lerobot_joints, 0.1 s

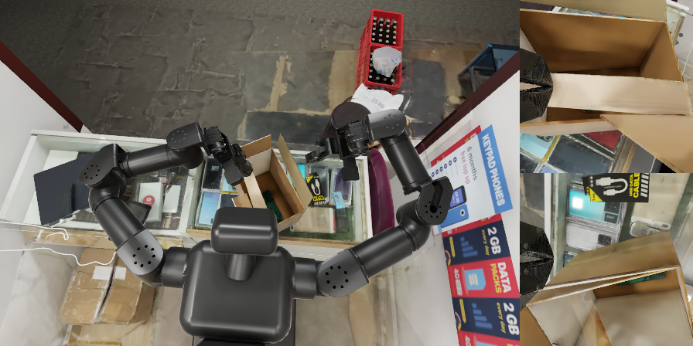R joints -95 -60 84 -84 22 -78 43, 430 -201 269, 5 47 -88, -28 86 44, 0. L joints -84 49 -79 -123 4 8 -76, 369 21 248, -1 -37 -93, -42 85 -33, 0. Camera -50 -42 1289, 38 2 -93, 7 -100 1
{"right_j1.pos": -94.8, "right_j2.pos": -60.2, "right_j3.pos": 83.8, "right_j4.pos": -84.1, "right_j5.pos": 22.1, "right_j6.pos": -78.4, "right_j7.pos": 43.0, "right_grip.pos": 0, "left_j1.pos": -83.8, "left_j2.pos": 48.9, "left_j3.pos": -78.7, "left_j4.pos": -123.1, "left_j5.pos": 3.9, "left_j6.pos": 7.7, "left_j7.pos": -76.1, "left_grip.pos": 0}

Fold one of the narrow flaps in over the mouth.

{"right_j1.pos": -91.8, "right_j2.pos": -61.5, "right_j3.pos": 83.2, "right_j4.pos": -91.0, "right_j5.pos": 22.3, "right_j6.pos": -72.7, "right_j7.pos": 43.1, "right_grip.pos": 0, "left_j1.pos": -82.4, "left_j2.pos": 42.8, "left_j3.pos": -80.3, "left_j4.pos": -117.9, "left_j5.pos": 1.9, "left_j6.pos": 8.8, "left_j7.pos": -78.3, "left_grip.pos": 0}
